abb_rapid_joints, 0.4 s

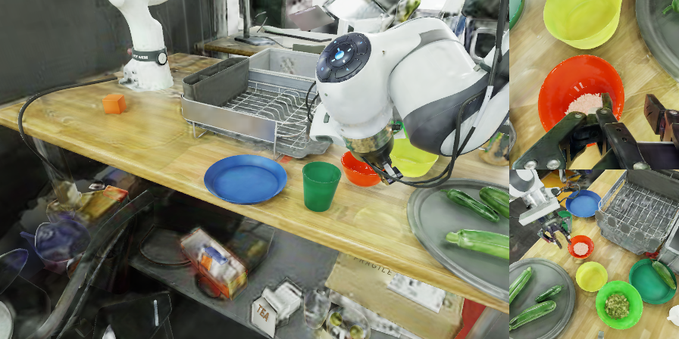R joints 22 33 -7 -120 -60 138 -14, 567 33 74, 20 -62 -76, -95 7 -31, 38. Camera 190 516 440, 74 -38 -55, -45 -89 1
MoveAbsJ [21.5,33.3,-6.6,-119.8,-60.4,137.5,-14.1], vmax, fine, tool0;
g_MoveTo 37.6;

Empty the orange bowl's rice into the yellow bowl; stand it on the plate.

MoveAbsJ [20.1,36.7,-7.5,-118.1,-61.9,141.1,-13.4], vmax, fine, tool0;
g_MoveTo 36.7;
